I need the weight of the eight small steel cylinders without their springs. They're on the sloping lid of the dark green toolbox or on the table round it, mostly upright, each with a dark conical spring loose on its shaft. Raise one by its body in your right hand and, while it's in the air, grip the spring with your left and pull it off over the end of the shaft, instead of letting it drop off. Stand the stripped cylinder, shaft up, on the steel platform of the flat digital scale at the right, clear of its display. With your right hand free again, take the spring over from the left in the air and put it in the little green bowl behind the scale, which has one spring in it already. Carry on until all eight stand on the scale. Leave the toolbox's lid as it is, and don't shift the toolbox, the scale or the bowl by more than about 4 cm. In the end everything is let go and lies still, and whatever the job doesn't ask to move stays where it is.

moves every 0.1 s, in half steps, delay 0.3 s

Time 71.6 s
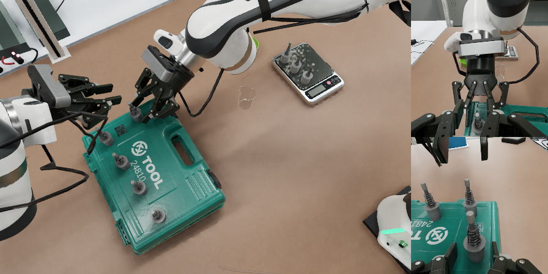C564 R454669349431556453445502583050e598579356 L450640346572547551558500419036e379556211

R501498502500500500471
R501492502500500500474
R501480502500500500474
R502468499500498500474
R504452498496496506490
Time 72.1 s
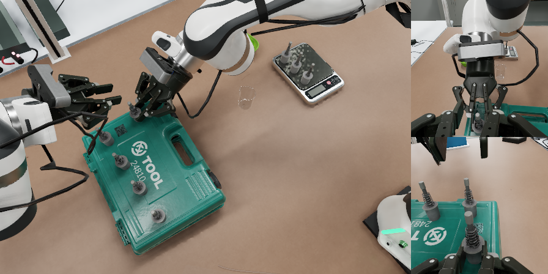C564 R454670349431556453445501583026e598580356 L450640346572547551558500419036e379556211

R504442498493496513490
R505446502493496513490
R504456500494494510490
R500476496496496506490
R498492496
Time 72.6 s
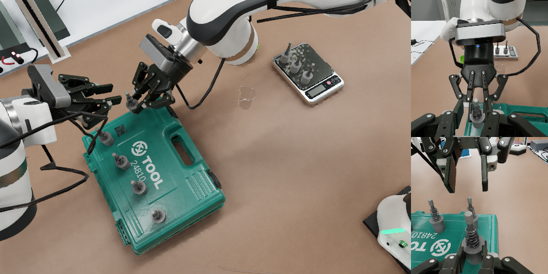C564 R454659349429551451443500582026e601578356 L450640346572547551558500419036e379556211

hold
hold
hold
hold
hold
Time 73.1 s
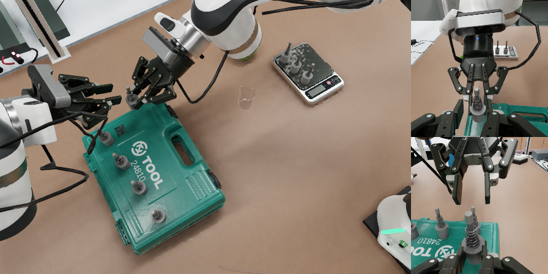C564 R454655349428547448441500581026e604578357 L450640346572547551558500419036e379557212

L513508507502498499500
L523516515
L531522520503498496500
L525518523
L515512517
L513508512
L508504507503500501464
L504504507502500499464
